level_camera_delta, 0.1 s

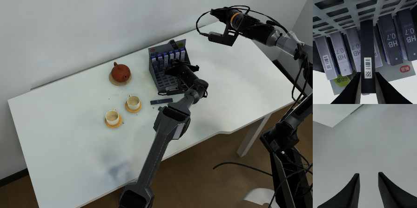R 271 786 921, -11 49 86, -96 -27 4, 26. L 82 1017 873, -38 30 87, -92 -24 -32, 17. Camera 1123, 0 84 54, 100 0 0

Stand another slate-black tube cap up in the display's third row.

R500500500500500500499 L504506499496500495485
